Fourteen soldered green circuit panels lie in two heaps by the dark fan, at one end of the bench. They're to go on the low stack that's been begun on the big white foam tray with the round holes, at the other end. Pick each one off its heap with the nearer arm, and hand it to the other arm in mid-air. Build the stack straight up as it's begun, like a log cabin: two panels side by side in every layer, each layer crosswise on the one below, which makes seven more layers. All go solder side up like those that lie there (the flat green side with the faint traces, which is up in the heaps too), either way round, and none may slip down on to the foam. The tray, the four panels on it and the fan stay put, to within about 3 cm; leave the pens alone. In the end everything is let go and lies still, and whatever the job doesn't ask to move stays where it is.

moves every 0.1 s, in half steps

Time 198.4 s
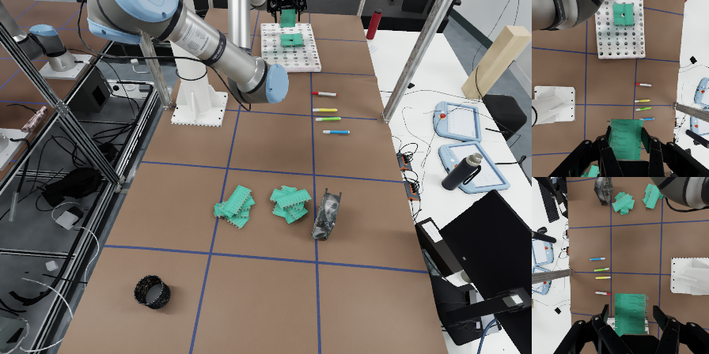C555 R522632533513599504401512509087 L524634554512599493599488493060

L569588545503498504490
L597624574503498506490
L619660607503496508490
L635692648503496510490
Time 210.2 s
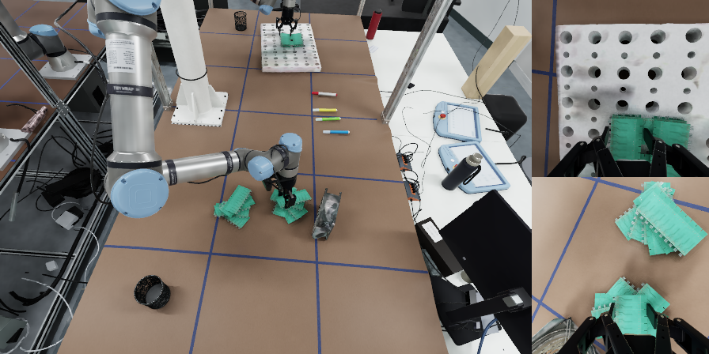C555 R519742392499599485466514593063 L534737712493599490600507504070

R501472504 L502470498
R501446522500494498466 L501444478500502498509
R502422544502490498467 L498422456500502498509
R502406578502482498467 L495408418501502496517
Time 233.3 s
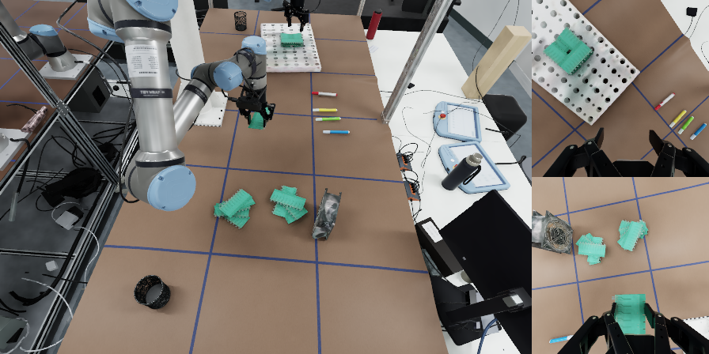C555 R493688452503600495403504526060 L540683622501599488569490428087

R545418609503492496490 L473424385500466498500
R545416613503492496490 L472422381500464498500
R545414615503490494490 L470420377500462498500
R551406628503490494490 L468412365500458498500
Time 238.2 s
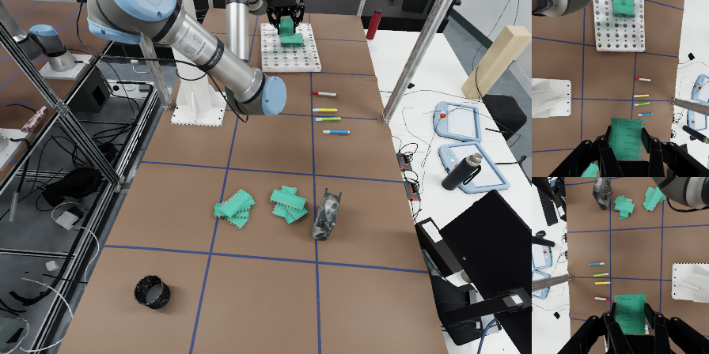C555 R521636522513599504401513509060 L523637544515598492599484495060

R500500500500498500528 L502502500500500500466
R500498500500498500528 L500502500500500500467
R500498500500498500528 L500502500500500500467
R500498500500500500528
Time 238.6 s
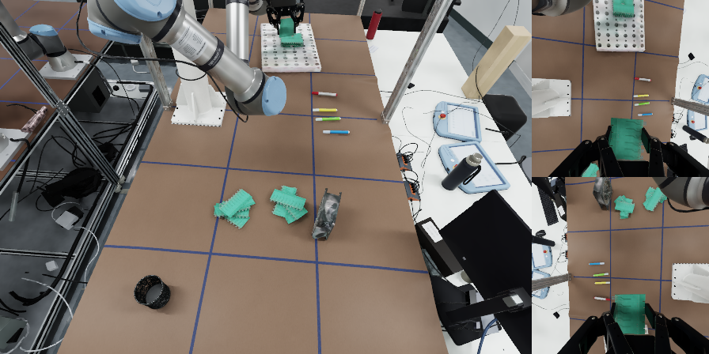C555 R521637523513599504401513509070 L523637544515598492599484495060

R500498500500500500526
R502498500500500500509
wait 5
L506506503500496500490
L522524515500490502490
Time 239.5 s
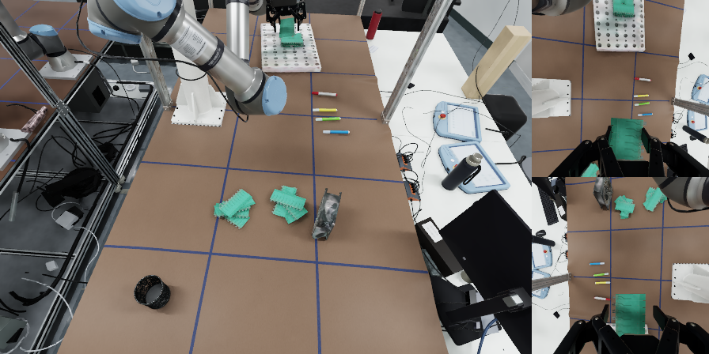C555 R521636522513599504401513508087 L523637544515598492599484495060

L547556534500480502490
L579592560500466502490
L611630594500452502490
L637666633499438504490
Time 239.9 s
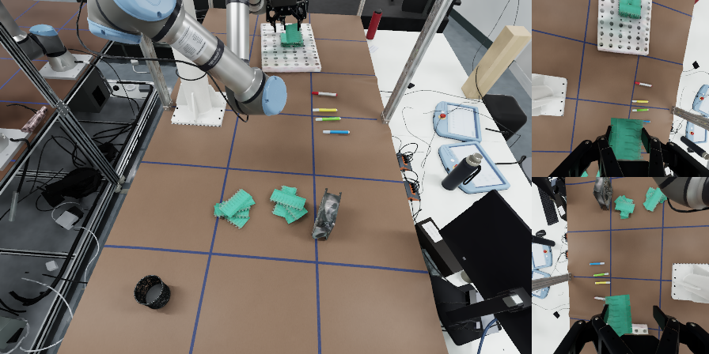C555 R521636522513599504401513508087 L531647550515599494599485507060

L612636616498448502490
L623658653498438502490
L631676697498430502490
L605642666498442502490
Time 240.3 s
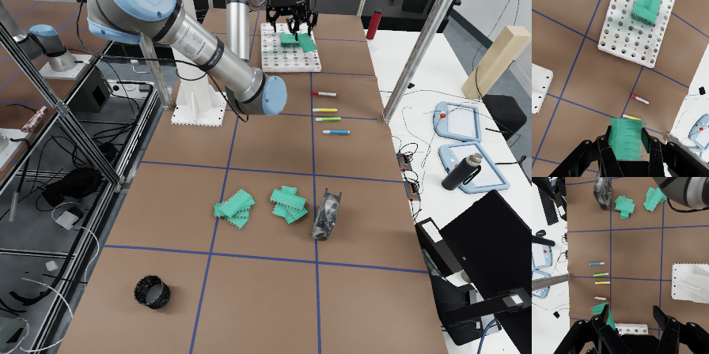C555 R521636522513599504401513508087 L546666567515599497594487532060

L611664717498432502490
L579620669498448502490
L584644725498436502490
L562608677498450502490
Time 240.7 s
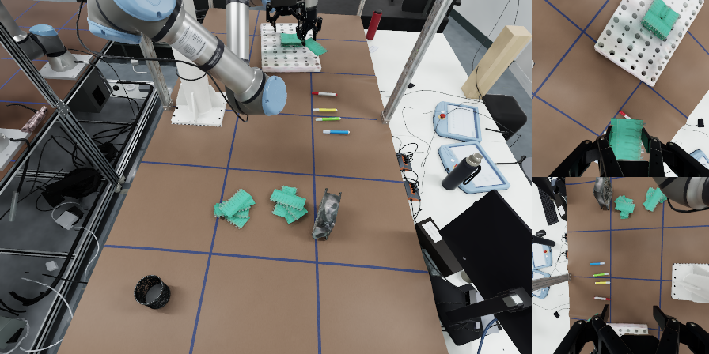C555 R521636522513599504401513508087 L557684590514599500583488554060

L562634740498436500490
L543602690498450500490
L538624755496436501490
L524592701498450500490
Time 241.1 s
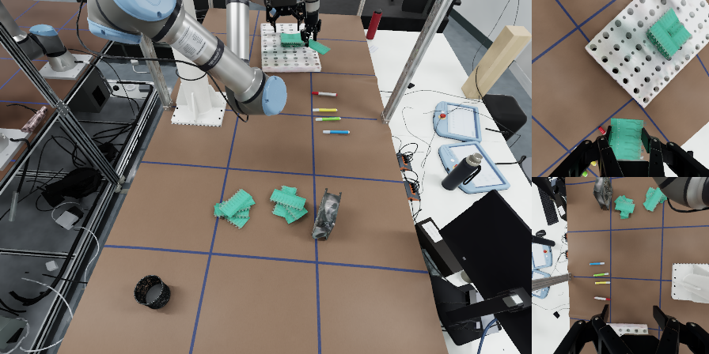C555 R521636522513599504401513508087 L563698615513599503568489572060

L513610765496436501490
L505582707498452500490
L488594764496438501490
L487570704498452498490
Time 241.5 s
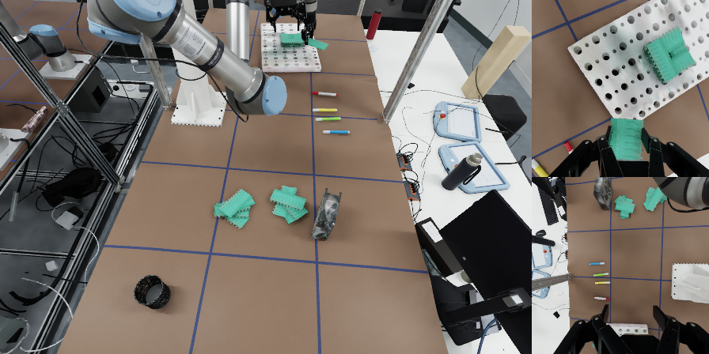C555 R521636522513599504401513508087 L564710643512599505550490586060

L465578755496442499490
L469558696498456498490
L447564737496446499490
L425564760496440499490
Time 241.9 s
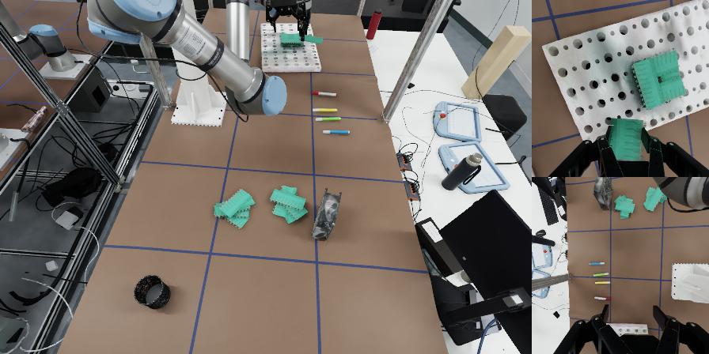C555 R521636523513599504401513508087 L560718670512599506530491595060

L435548712496450499490
L420546718496448499490
L414538703496452499490
L415532685498456500490
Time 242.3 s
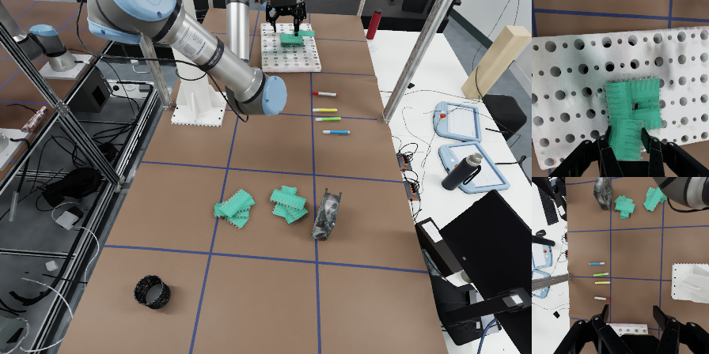C555 R521636523513599504401513508087 L551724696511599507509492599060

L429524647498464500490
L449514600498476500490
L470508560500486500490
L484504532500492500490
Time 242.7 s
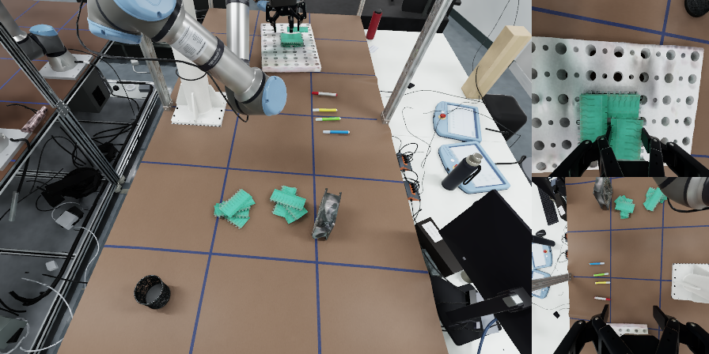C555 R521636523513599504401513508087 L544726710510599507497493600060

L492500517
L497500508
L499498504
L500498502
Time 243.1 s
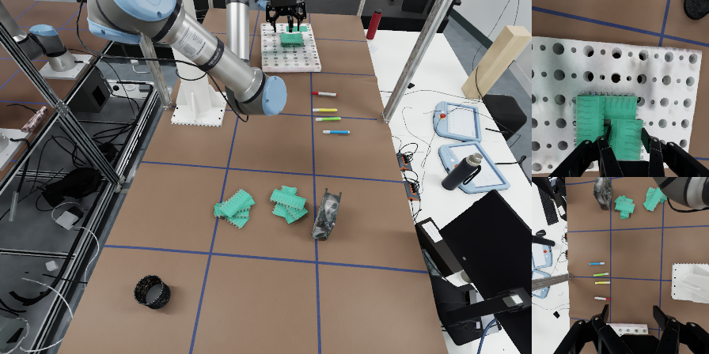C555 R521636523513599504401513508087 L543726712509599508496493600060

hold
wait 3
R502506498500502500500
R509518491500508502500
R520538481500516502500
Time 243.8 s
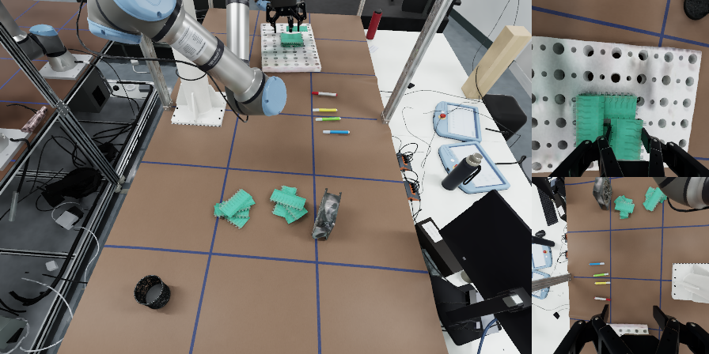C555 R521637522513599504401512510087 L543726712510599508496493600060

R534564467503528504500
R548590449503540504500
R561616429503552504500
R568640406503564506500
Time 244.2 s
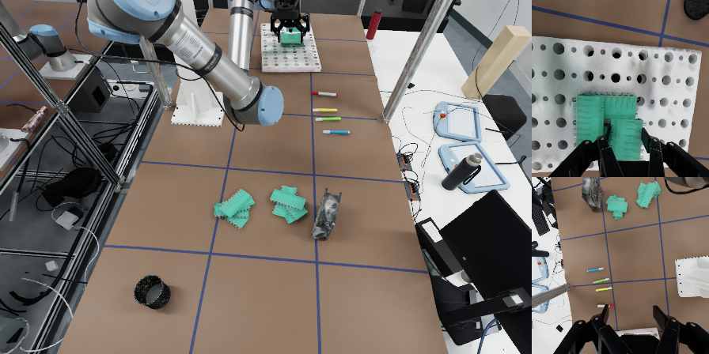C555 R526647517512599503404511524087 L543726712510599508496493600060

R573662383503574506500
R574680359503582506500
R571696333501590508500
R553654364501570506500
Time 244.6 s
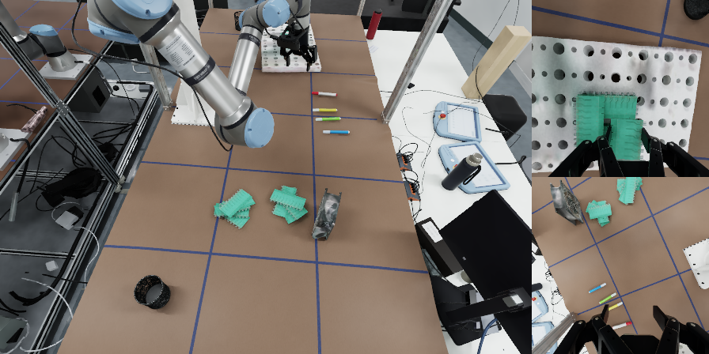C555 R535668502510600500416508554087 L543726712510599508496493600060

R544660345501574506500
R535666324501580506500
R527682291501590504500
R518644328501572504500
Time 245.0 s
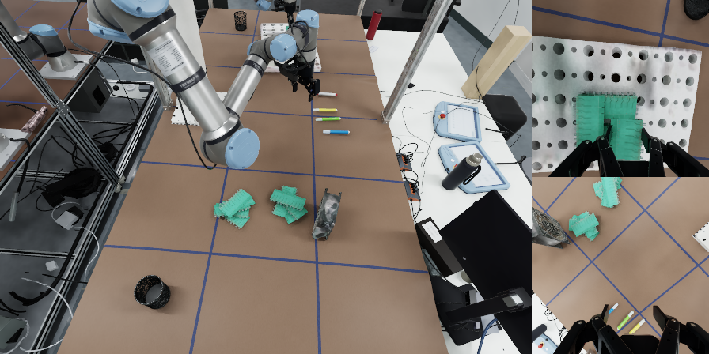C555 R540688482507600498438506578087 L543726712510599508496493600060

R507648307501576504500
R492650289501580504500
R492616330500564502500
R478624305500572502500
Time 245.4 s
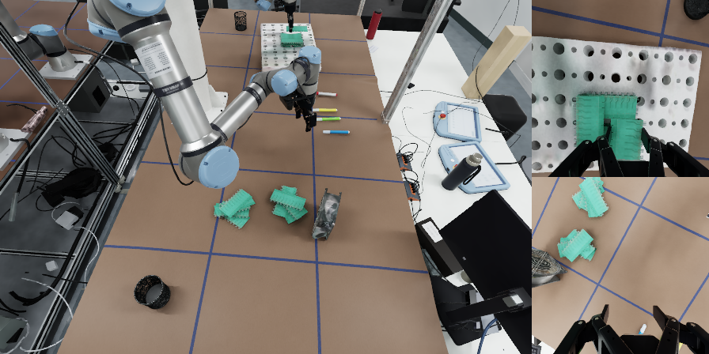C555 R539705459505600496464505593087 L543726712510599508496493600060

R464624289498576502500
R447628267498582502500
R453600313498566502500
R443594310498566502500
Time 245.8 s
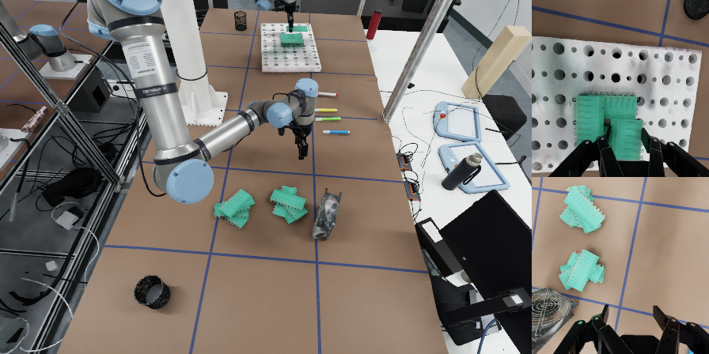C555 R535719435502600495494505600087 L543726712510599508496493600060

R435584313498564502500
R426580308498566502500
R421574315498564502500
R423562333498558502500
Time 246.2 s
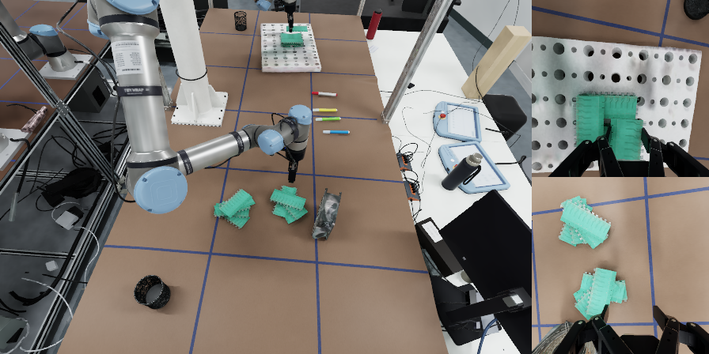C555 R526729413500600494520506598087 L543726712510599508496493600060

R433548362500546500500
R448534398500534500500
R467520434500522500500
R481512462500512500500
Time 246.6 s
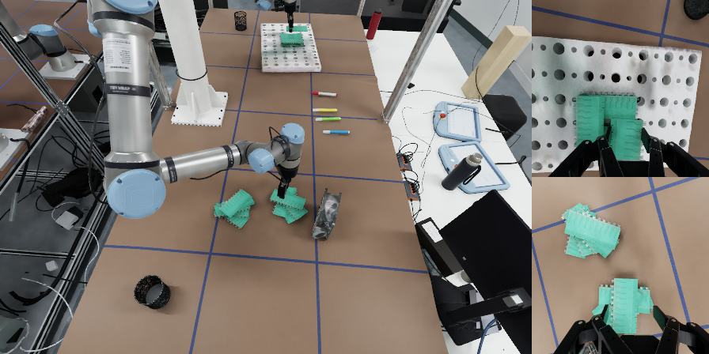C555 R520734400498600494535506593087 L543726712510599508496493600060

R491506481500506500500
R497502490
R499500494
hold
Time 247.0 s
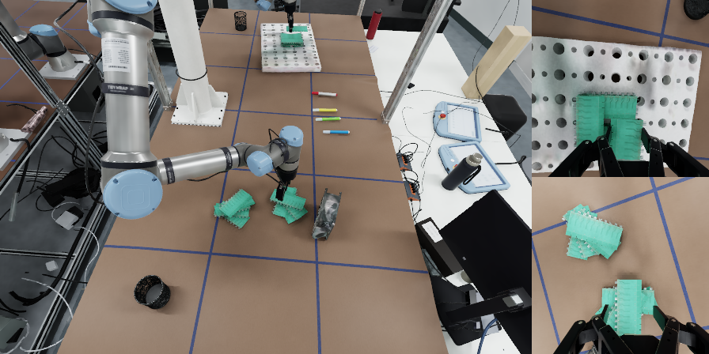C555 R519734398498600494537506593087 L543726712510599508496493600060

hold
hold
hold
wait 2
R493508505500500500478 L490506499
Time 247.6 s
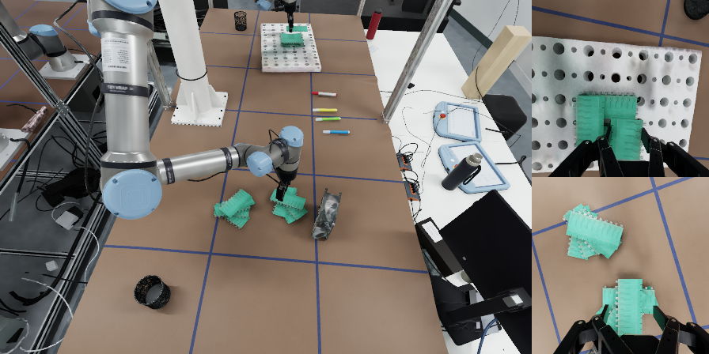C555 R519734398498600494537506593087 L543726712510599507496493600060

R487514508500500500478 L482510500
R483518510500500500478 L474512499
R479522511 L471514498
R479522511500500500489 L471512496
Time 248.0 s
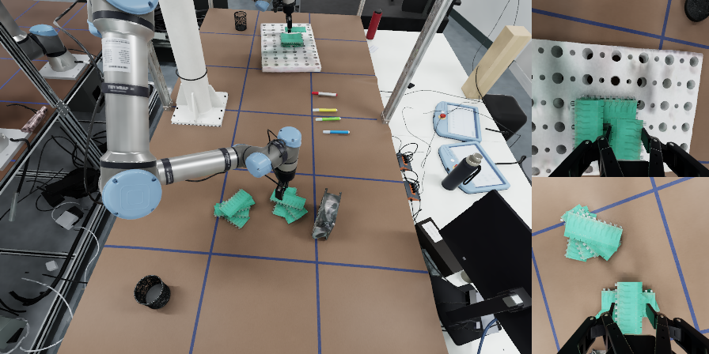C555 R517736398498600494537506593065 L540728712509599508496493600060

R483520508 L475510497
R485520506 L477512497
R489520506 L482514498
R490520503 L484514498
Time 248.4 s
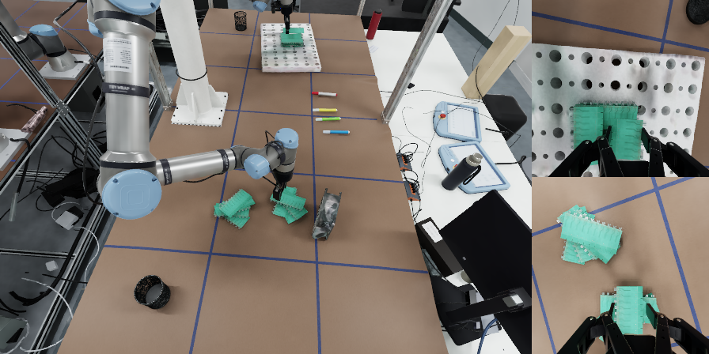C555 R516738399499600494538506592065 L538729712510599508496493600060

R490518503 L486514498
R492518503 L488514500
R492516503 L488514500
R494516503498500502500 L490514499
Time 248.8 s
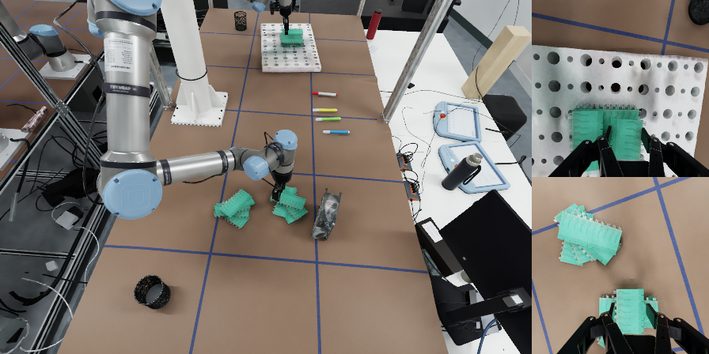C555 R515740399499600494538506592065 L536731711510599507496493600060

R494514503 L490512499
R494514503 L490512499
R497512504 L492510501
R497510504 L492510501
